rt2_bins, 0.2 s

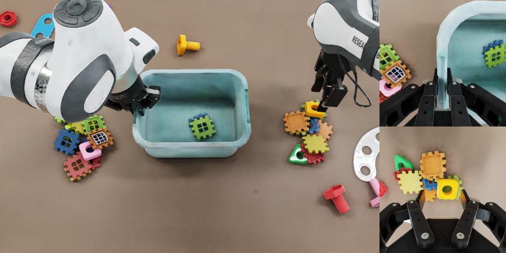R 561 -289 66, -32 6 -95, 95 2 -32, 65. L 489 130 101, 1 -12 -99, 7 -99 12, 14. Camera 150 0 856, 38 2 -93, 6 -100 1

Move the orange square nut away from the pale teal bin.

0 125 128 119 128 128 129 67 128 128 128 128 128 128 255
